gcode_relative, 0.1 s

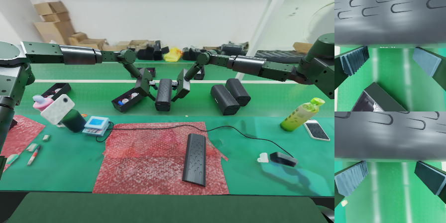R 733 -33 84, 26 42 -87, 97 -8 25, 86. L 740 89 83, 18 -48 -86, -97 6 -23, 86. Base. Head 0 46. Camera 139 -1 527, 70 1 -71, 2 -100 -1

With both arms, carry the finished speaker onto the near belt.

T1 G91 G1 X12.3 Y0.0 Z-6.1 A0.4 B0.0 C1.3 S86.0
T2 G91 G1 X9.8 Y0.1 Z-6.0 A-0.1 B0.0 C1.1 S86.0
